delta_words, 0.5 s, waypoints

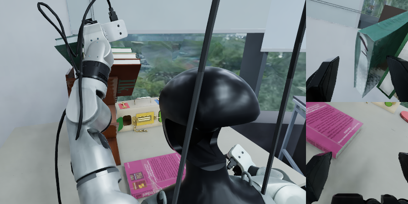R 227 434 493, -58 32 75, 70 -28 66, 81. L -181 22 611, -29 -1 96, 20 98 7, 55. Camera 541, 0 38 93, 100 0 0

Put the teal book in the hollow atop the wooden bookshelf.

R right 0 L right 17 up 3 near 45 cw 1 open 8
